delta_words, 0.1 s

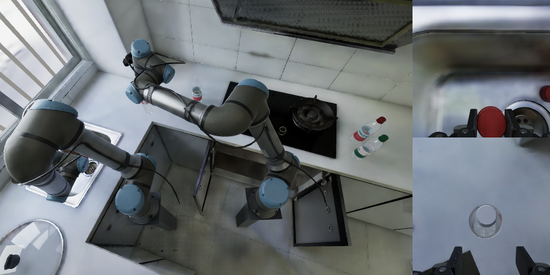R -357 802 771, -28 93 25, 68 0 74, 60. L -833 1087 396, -36 93 12, 30 -1 95, 33. Camera 1075, -2 87 49, 100 2 0

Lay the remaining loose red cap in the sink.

R left 1 down 1 near 1 tipaway 0 close 1 L left 24 down 70 away 9 tipaway 0 close 33
